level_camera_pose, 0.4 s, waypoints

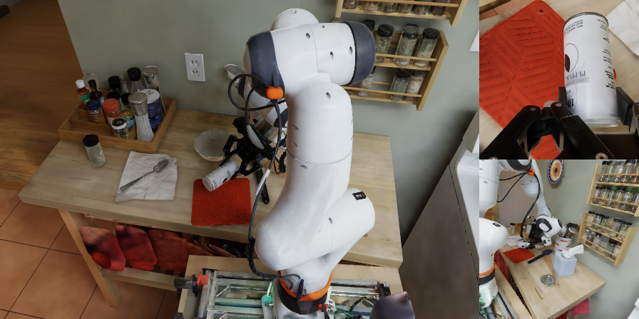R -34 887 825, -63 73 -26, -64 -31 71, 50. Camera 964, 0 71 70, 100 0 0
R491722456437573474436469571050

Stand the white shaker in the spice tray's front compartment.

R479714463452583471420473554010
